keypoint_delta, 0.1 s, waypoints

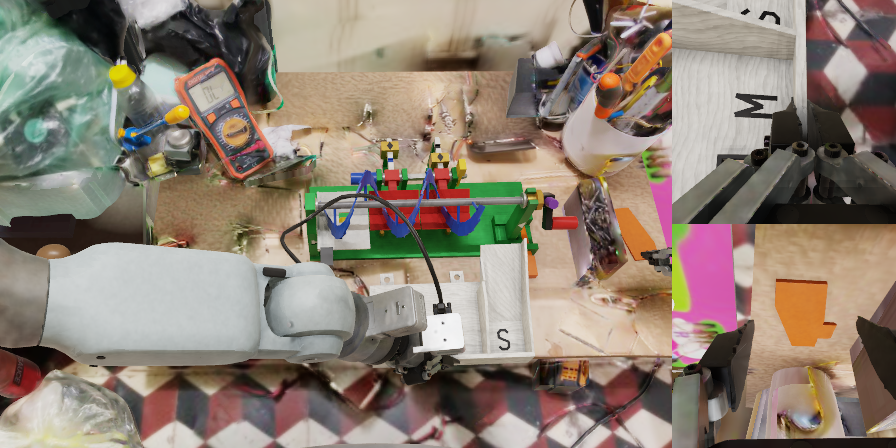R 481 792 343, -9 87 49, -98 0 -18, 62. L 160 803 187, 64 77 2, 3 0 -100, 6. Camera 844, -1 90 44, 100 1 0

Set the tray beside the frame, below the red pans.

R501500500502500502494500498 L498503512501499506501499494
